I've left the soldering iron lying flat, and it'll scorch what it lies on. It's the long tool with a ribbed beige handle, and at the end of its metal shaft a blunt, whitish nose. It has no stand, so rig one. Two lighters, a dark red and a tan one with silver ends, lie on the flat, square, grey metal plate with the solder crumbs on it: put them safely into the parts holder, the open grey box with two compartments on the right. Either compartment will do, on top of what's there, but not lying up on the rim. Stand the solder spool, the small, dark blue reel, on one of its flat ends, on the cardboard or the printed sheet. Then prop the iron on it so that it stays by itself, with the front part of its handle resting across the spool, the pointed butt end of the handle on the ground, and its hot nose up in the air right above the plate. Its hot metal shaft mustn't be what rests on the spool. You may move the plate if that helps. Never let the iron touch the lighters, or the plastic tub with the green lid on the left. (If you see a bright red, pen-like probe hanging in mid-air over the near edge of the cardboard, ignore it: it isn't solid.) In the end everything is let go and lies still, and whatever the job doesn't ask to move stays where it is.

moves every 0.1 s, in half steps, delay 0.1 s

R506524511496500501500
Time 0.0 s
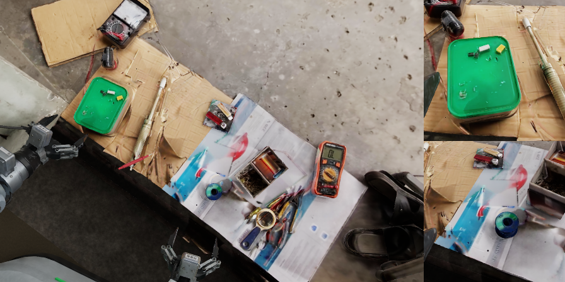C580 R489746236520559578597500475102e457669097 L404745306544557570584501446102e318687183

R510546522491502503500
R512560533489502504489
R514564535489502504489e528556548
R516564535489504502492e534552549
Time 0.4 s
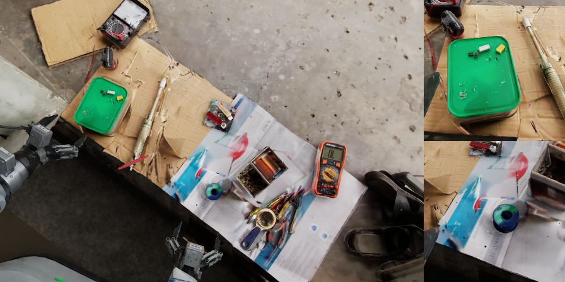C580 R491755241520565574596501474094e459675102 L404745306544557570584501446102e318687183

R514564533487502502490
R510566534487502504492
R516566535487502504494
R510544524491502503500e528528537
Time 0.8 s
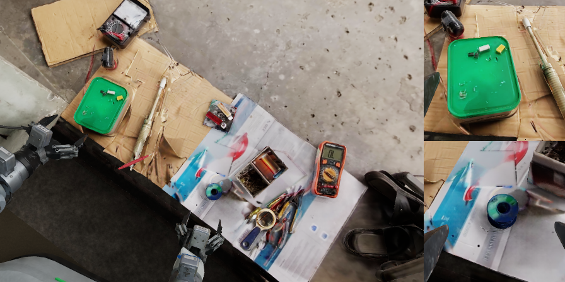C580 R493768247520572567596500472085e464684112 L404745306544557570584501446102e318687183

R510542524494502501493e534524537
R508548524491500503493
R510550524491500503495
R510540522494502501500
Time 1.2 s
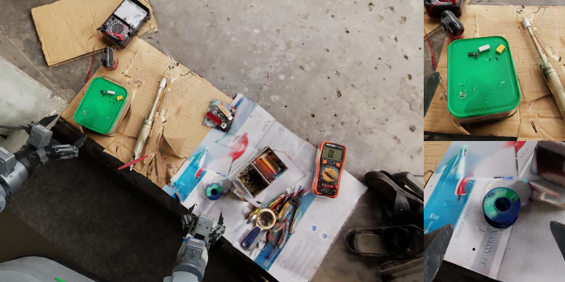C580 R496777252519575563596500471079e468690119 L404745306544557570584501446102e318687183

R502528513494502501500
R502522511496500501495e531506520
R504520511496500501495e538504517
R508518510
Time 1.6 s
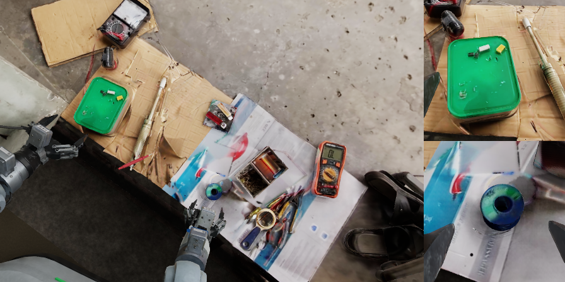C580 R497782254519577560595500470075e471692124 L404745306544557570584501446102e318687183

R503516509498500502500
R503516507
R501514506496500501500e522504514
R501514508e526502515
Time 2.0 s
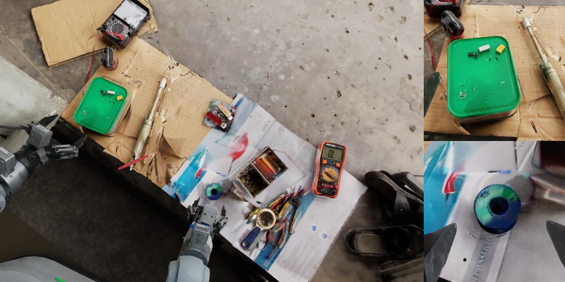C580 R497784255518579559595501470074e474693127 L404745306544557570584501446102e318687183

R505510507
R502508502
hold
hold
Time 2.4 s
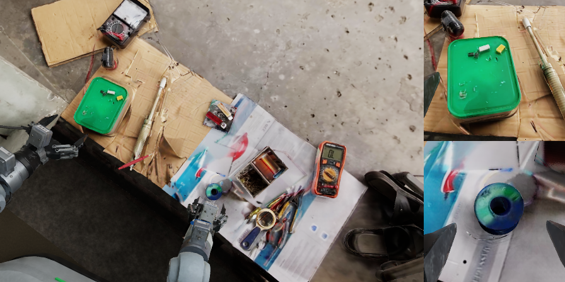C580 R497786256518579558595500470074e476694129 L404745306544557570584501446102e318687183

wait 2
R503512509
R505522517
R507536528
R506544534
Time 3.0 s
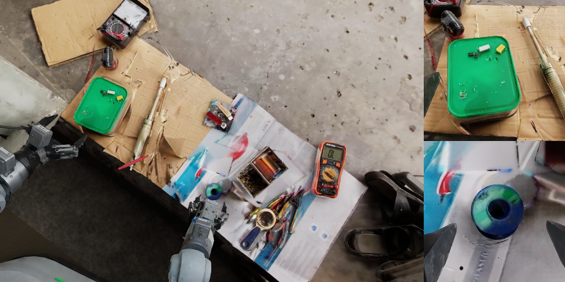C580 R498790259519579559595500470074e477695132 L404745306544557570584501446102e318687183

R507544530e521514544
R506540525e523510541
R507528516
R504518511
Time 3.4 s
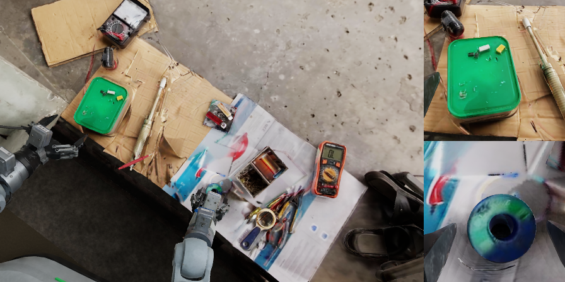C580 R500797264519579558595499470074e479697139 L404745306544557570584501446102e318687183

R499508506500500500494
R497502504500500502494
R498500502500500502488
R498500500500500500488
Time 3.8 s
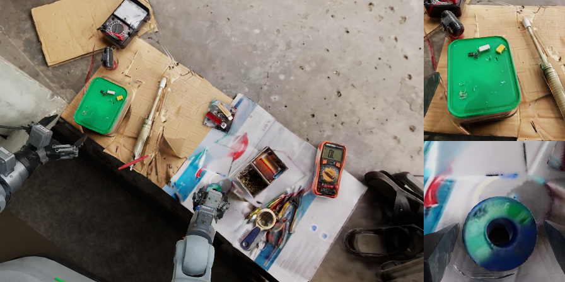C580 R500798265518579558595500470067e480698140 L404745306544557570584501446102e318687183

R500500500500500500488
R500500500500500500488
R498500500500500500488
R498500500500500500488
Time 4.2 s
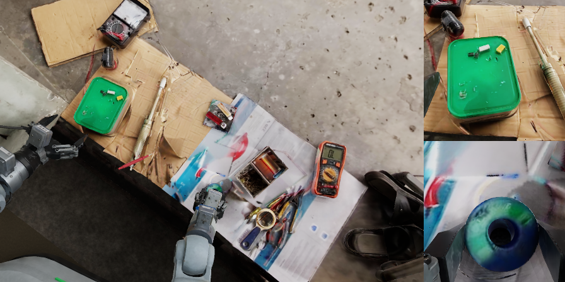C580 R500798265518579558595500470054e480698140 L404745306544557570584501446102e318687183

R500500500500500500488
R500500500500500500494
R500500500500500500494
R500492500500500500494
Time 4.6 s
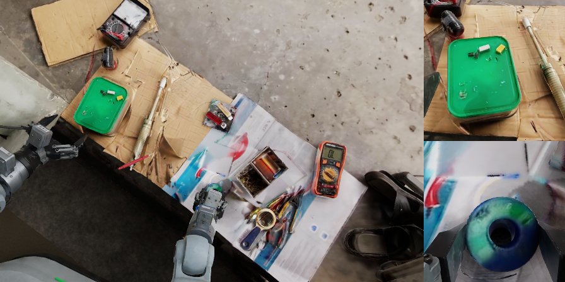C580 R500798265518579558595500470054e480698140 L404745306544557570584501446102e318687183

R500484502500500500504
R497472508
R494464513e518494499
R491466517e522496502
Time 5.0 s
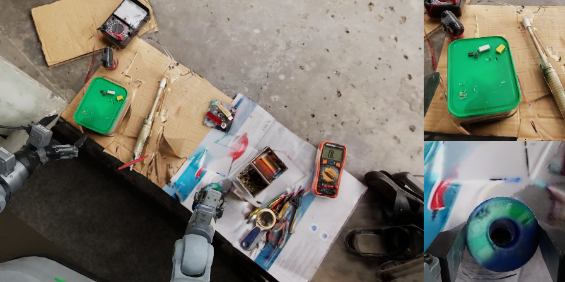C580 R499794265519580558595500469054e480697140 L404745306544557570584501446102e318687183

R491472519
R493482515
R497492508
R497496504
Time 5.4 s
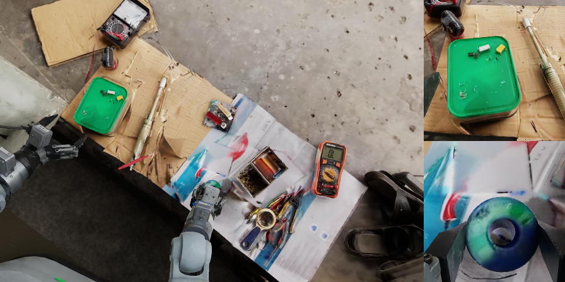C580 R498791267519579558595500470054e482697140 L404745306544557570584501446102e318687183

R497498504
R499498504
R499498504
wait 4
R484500523
R467500547500502500500
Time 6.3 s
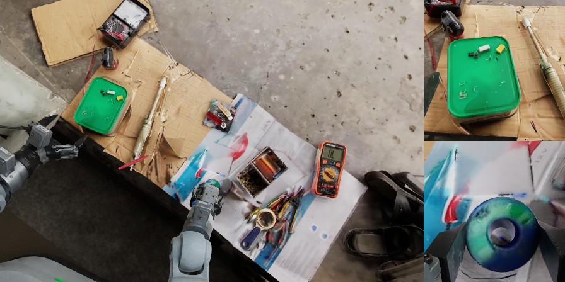C580 R497791269519579558595500470054e481698143 L404745306544557570584501446102e318687183

R456500563
R460502562e495514560
R463504560e505510562
R462502562500502498500
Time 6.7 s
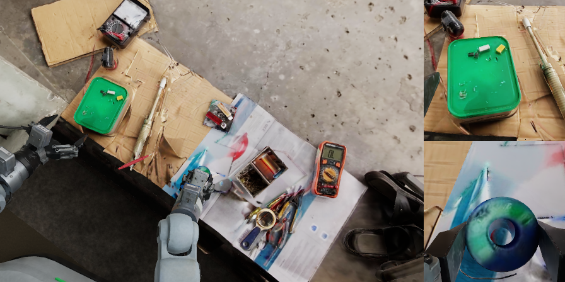C580 R489791281519579558595500469054e478701153 L404745306544557570584501446102e318687183

R456502563
R456502563e498506567
R479502537e522498547
R481500539
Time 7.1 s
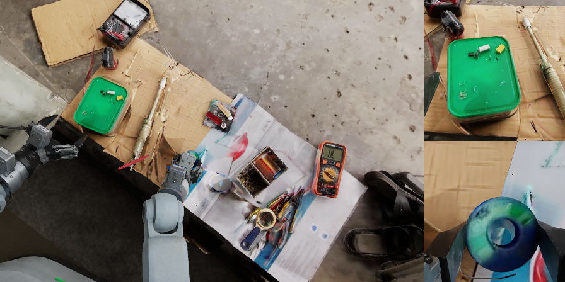C580 R480790293519579558595501468054e476703165 L404745306544557570584501446102e318687183

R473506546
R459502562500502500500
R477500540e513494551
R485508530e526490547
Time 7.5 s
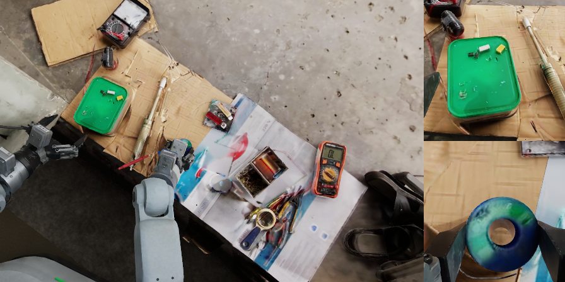C580 R474791302520579558594501466054e475702175 L404745306544557570584501446102e318687183

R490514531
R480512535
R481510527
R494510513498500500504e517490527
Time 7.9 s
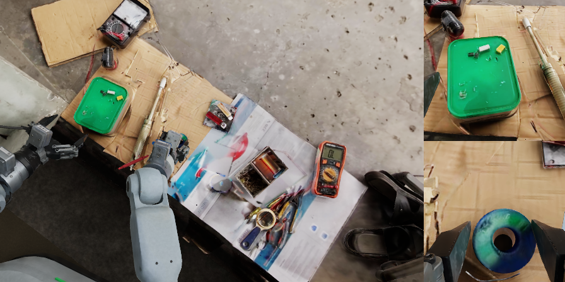C580 R470793308520579558594500466048e477701183 L404745306544557570584501446102e318687183

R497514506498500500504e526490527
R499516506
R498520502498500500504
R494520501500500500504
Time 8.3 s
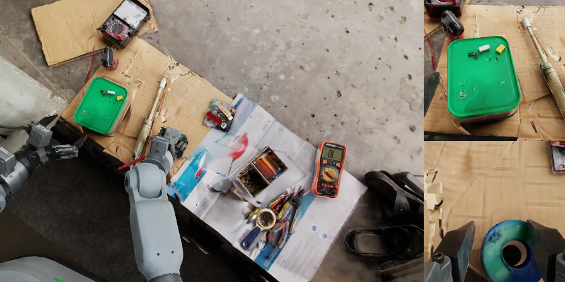C580 R470794311521579558594500466042e479700188 L404745306544557570584501446102e318687183

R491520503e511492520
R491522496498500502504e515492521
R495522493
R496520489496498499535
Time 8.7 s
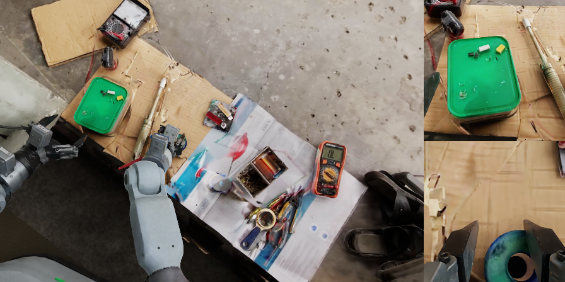C580 R470796312521578559594500466041e479699190 L404745306544557570584501446102e318687183

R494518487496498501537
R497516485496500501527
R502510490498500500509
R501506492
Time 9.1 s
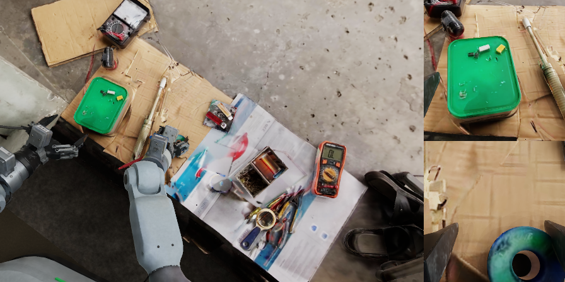C580 R469797311520579558594500466072e479699191 L404745306544557570584501446102e318687183

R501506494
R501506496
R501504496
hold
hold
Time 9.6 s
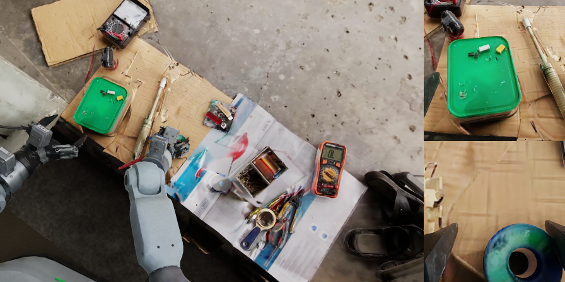C580 R469798311521579557594500466072e480699190 L404745306544557570584501446102e318687183

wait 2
R504490501500500500511
R511480504500500500510
R532468514500500500521
R549460523502502500516
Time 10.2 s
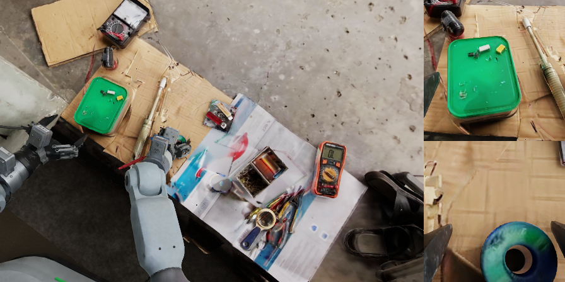C580 R470796310520580556594500467085e482698190 L404745306544557570584501446102e318687183

R568466526502502500516e550480515
R573480523500502500508e553476522
R566486520
R560494517498500500500
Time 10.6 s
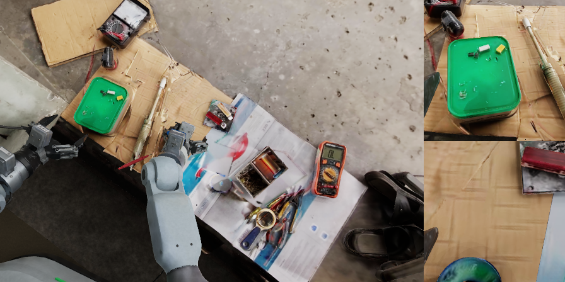C580 R484792313521580556594500466101e490695192 L404745306544557570584501446102e318687183

R557502512
R565500512
R553500510498502500500
R531498510e519484518
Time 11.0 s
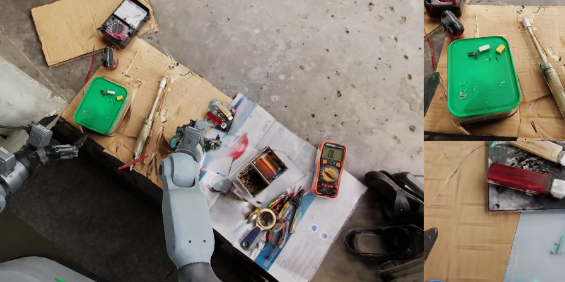C580 R493794314519582554594501466101e494692194 L404745306544557570584501446102e318687183

R528494511e519484518
R529496509
R527496509
R523496508500502500500
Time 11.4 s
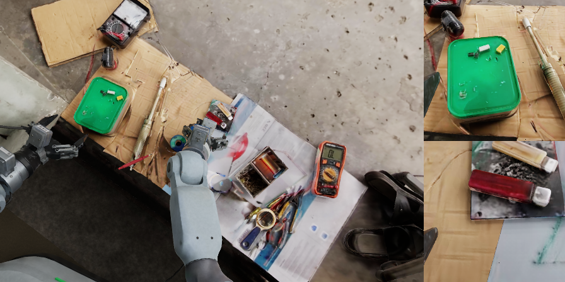C580 R497794314519582554594500466101e496691195 L404745306544557570584501446102e318687183

R521496508
R521496508
R523496508e516486515
R519494507498502498500e516486515
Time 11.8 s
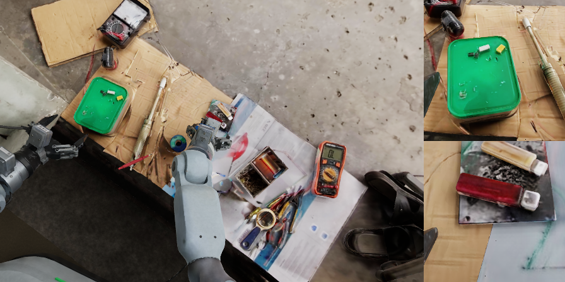C580 R499795315519583553594501465101e497690196 L404745306544557570584501446102e318687183

R515492509
R506494509
R503494507
R503494507
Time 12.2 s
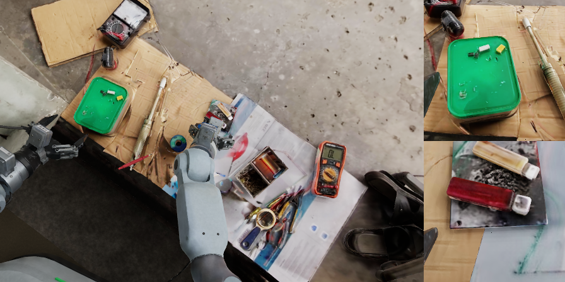C580 R501795315520583552594499465101e499689198 L404745306544557570584501446102e318687183

R503494507
R503494507
R501496504
hold
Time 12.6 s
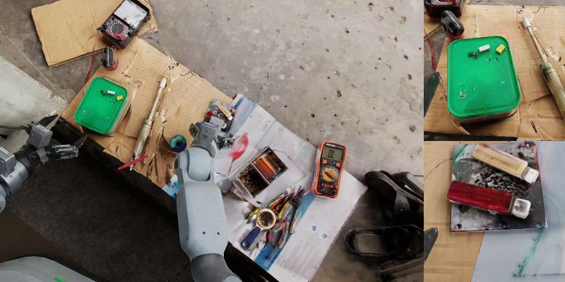C580 R501794316520582553594499465101e499688198 L404745306544557570584501446102e318687183

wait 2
R499510504500498500500
R501520508
R502524511
R504522509500498500500
